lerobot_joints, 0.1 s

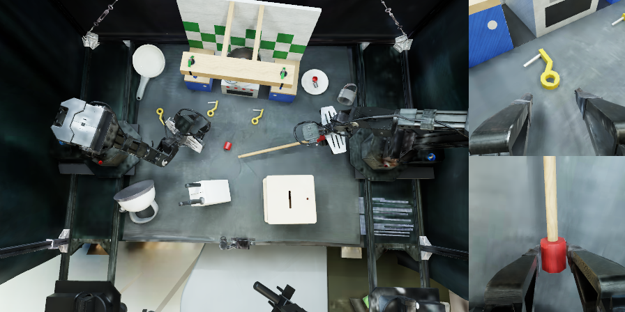R joints -17 -23 60 9 41 -35, 41 -257 54, -4 21 -98, 97 22 0, 23. L joints -15 15 61 -75 -60 16, 104 150 32, 71 -55 -44, -61 -79 0, 42. Camera -200 22 1029, 18 1 -98, 2 -100 -1
{"right_j1.pos": -16.8, "right_j2.pos": -23.0, "right_j3.pos": 60.2, "right_j4.pos": 9.0, "right_j5.pos": 41.0, "right_j6.pos": -35.0, "right_grip.pos": 36, "left_j1.pos": -15.0, "left_j2.pos": 15.4, "left_j3.pos": 60.5, "left_j4.pos": -74.9, "left_j5.pos": -60.3, "left_j6.pos": 15.8, "left_grip.pos": 65}

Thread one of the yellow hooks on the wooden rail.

{"right_j1.pos": -23.8, "right_j2.pos": -36.2, "right_j3.pos": 55.7, "right_j4.pos": 7.0, "right_j5.pos": 57.9, "right_j6.pos": -36.0, "right_grip.pos": 0, "left_j1.pos": -14.9, "left_j2.pos": 16.0, "left_j3.pos": 61.1, "left_j4.pos": -75.2, "left_j5.pos": -60.5, "left_j6.pos": 15.4, "left_grip.pos": 66}
